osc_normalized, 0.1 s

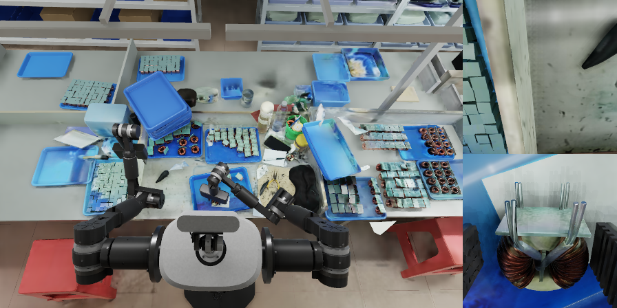R 324 22 24, 1 0 -100, -35 -94 -1, 55. L 483 427 167, -3 -1 -100, -3 -100 1, 80. Camera -107 -45 1378, 47 -1 -88, 1 -100 2

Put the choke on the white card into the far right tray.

[-0.009, 0.003, -0.003, 0.001, 0.005, 0.000, -0.39, 0.000, 0.000, 0.000, 0.000, 0.000, 0.000, -1.00]
